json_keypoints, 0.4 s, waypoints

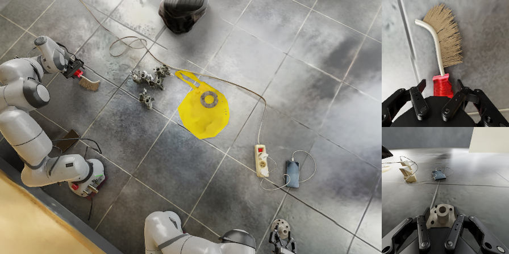R 325 -828 47, 84 10 -53, 11 -99 -1, 70. L 461 769 8, 0 0 -100, -99 16 0, 88. Camera 318 -238 1240, 18 13 -97, 54 -84 -1
{"right": {"points": [223.7, -840.1, 110.4, 319.6, -783.2, 47.2, 329.8, -872.3, 46.3]}, "left": {"points": [461.1, 768.7, 128.3, 407.5, 777.5, 8.3, 514.6, 760.6, 8.2]}}

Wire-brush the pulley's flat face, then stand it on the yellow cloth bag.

{"right": {"points": [221.8, -840.8, 110.7, 317.5, -783.9, 47.2, 327.7, -873.7, 46.4]}, "left": {"points": [460.9, 768.6, 131.1, 407.4, 777.4, 11.1, 514.4, 760.3, 11.1]}}
